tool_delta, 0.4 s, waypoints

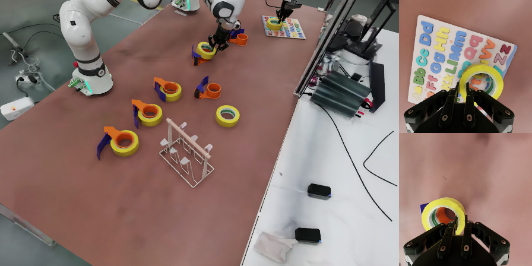R 143 814 1241, -24 97 5, 94 24 -22, 22. L 675 825 1703, 1 100 2, -97 1 -24, 22. Camera 873, 5 80 60, 100 -6 0

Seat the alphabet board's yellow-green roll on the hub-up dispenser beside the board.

R493484497489500502479 L519533436498499512478
